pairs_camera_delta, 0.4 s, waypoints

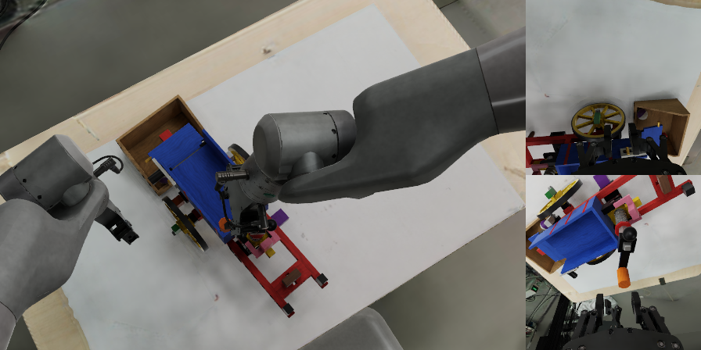R -41 44 782, -31 29 91, 17 95 -24, 34. L -215 65 875, 5 26 96, -65 -72 23, 21. Camera 1038, 0 -31 -95

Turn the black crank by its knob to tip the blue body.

R: position x=-5 y=+8 z=+7 rotation rx=+0.0 ry=+0.2 rz=-0.6 grip=-1 | L: position x=-4 y=+5 z=-6 rotation rx=+0.2 ry=-0.2 rz=+0.1 grip=-1
